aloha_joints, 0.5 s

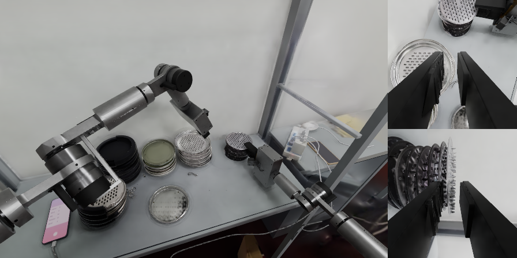R joints 141 -67 -99 -63 3 -1 -61, 839 -230 82, 92 37 -6, 6 2 100, 20. L joints -27 101 -57 -17 -45 73 9, 796 -32 203, 28 -38 -88, -82 -58 -1, 16. Base. Camera 252 2 643, 79 0 -62, 0 -100 0
[-0.474, 1.761, -0.987, -0.291, -0.783, 1.280, 0.149, 0.23, 2.468, -1.174, -1.735, -1.096, 0.046, -0.010, -1.066, 0.27, 0.000, 0.000, 0.000]

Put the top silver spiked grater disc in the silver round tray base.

[-0.474, 1.761, -0.987, -0.291, -0.783, 1.280, 0.149, 0.23, 2.468, -1.174, -1.735, -1.098, 0.046, -0.017, -1.066, 0.06, 0.000, 0.000, 0.000]
